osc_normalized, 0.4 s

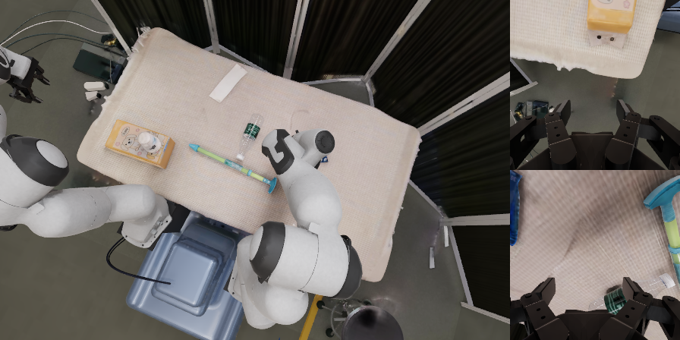R 481 -145 107, 12 32 -94, -85 52 6, 85. L 218 699 302, 0 0 -100, -97 -24 0, 60. Camera 126 -178 1204, 18 9 -98, 44 -90 0

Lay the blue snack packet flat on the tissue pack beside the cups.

[0.251, -0.527, -0.073, -0.275, 0.181, -0.339, -1.00, 0.000, 0.000, 0.000, 0.000, 0.000, 0.000, -0.41]
